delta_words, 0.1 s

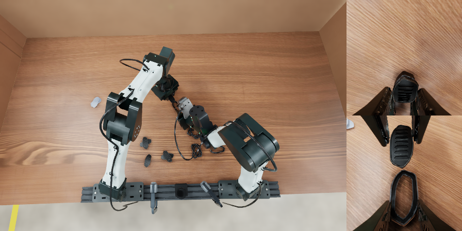R -1 889 328, -53 53 66, 78 0 63, 30. L -48 849 379, 19 98 -10, 76 -9 65, 22. Camera 903, -4 95 32, 100 4 0

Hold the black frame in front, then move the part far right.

R right 1 down 2 near 1 tipaway 0 close 5 L right 13 down 11 near 10 tipnear 2 cw 1 tipleft 1 close 4
